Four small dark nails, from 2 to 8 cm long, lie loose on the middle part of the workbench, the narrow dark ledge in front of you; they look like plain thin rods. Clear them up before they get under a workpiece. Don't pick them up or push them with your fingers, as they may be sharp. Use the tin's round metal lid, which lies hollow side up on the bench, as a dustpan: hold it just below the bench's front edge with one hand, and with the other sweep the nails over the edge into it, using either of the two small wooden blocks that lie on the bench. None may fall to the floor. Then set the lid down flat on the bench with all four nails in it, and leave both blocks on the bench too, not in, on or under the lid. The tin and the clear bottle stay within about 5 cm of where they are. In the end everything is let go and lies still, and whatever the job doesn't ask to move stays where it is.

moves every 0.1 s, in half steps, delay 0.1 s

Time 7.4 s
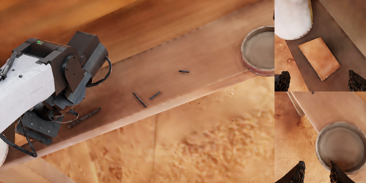C559 R532661349436574519525497597032 L410672340431570517525501597073

R451542515 L464558519503478506500
R449542518 L467560511502478505500
R461532522504506502500 L484544509503482499500
R471522525505508503500 L498534508503486495500
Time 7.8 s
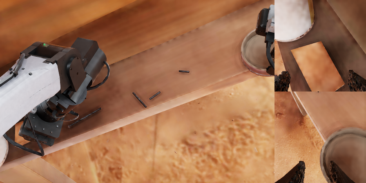C559 R525669349435575515521499598032 L404682343427568509515503599073

R485518524505508503500 L505522503504490493500
R493522521504510500500 L506518497502492492500
R498522520503510499500 L510512490499492493500
R502524517503508499500 L514510483499494493500
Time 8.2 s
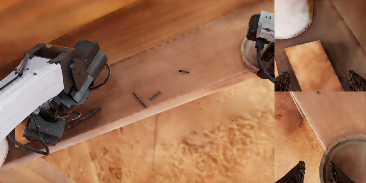C559 R522673350434574515521498598032 L403685344427568508512501599073

R504516514503508499500 L514510483499494493500
R505510512504508497500 L516508479498496495500
R506508510502508496500 L520506476497498494500
R509508509502508496500 L520504476498498492500
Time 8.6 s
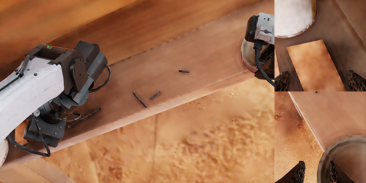C559 R521674351433573516521497598032 L403686343427568507510501600073

R510510507500508496500 L523500478499498493500
R510510507500508496500 L529496479502498492500
R510510507500508496500 L531490485505498491500
R510510507500508496500 L530490487503500490500
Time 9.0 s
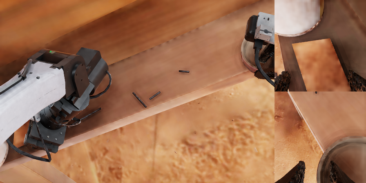C559 R521674351433573516521497598032 L402688340426567505508502600073

R510510507500508496500 L529490488501500489500
R508510507500508496500 L530490491502500488500
R507508504499506497500 L530490491502500488500
R506506501 L530490491502500488500
